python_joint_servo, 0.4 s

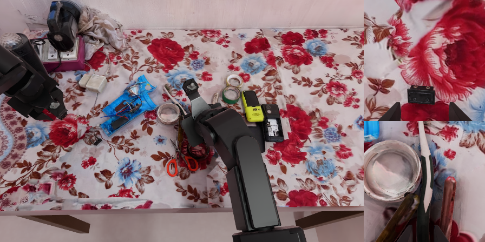R joints -30 11 12 -68 -19 23 60, 576 -162 26, 53 31 -79, 49 -87 -1, 17. L joints 73 -11 -93 28 -39 -60 40, 608 187 36, 4 -15 -99, -81 58 -12, 40. Camera 264 -127 592, 48 -1 -87, -2 -100 1
right.servo_j([-0.528, 0.197, 0.207, -1.186, -0.331, 0.400, 1.040])
right.gripper.move(0.017)
left.servo_j([1.273, -0.187, -1.624, 0.490, -0.677, -1.051, 0.698])
left.gripper.move(0.040)

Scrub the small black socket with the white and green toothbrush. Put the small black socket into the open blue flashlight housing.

right.servo_j([-0.522, 0.203, 0.209, -1.173, -0.323, 0.404, 1.013])
right.gripper.move(0.018)
left.servo_j([1.257, -0.154, -1.636, 0.412, -0.689, -1.015, 0.718])
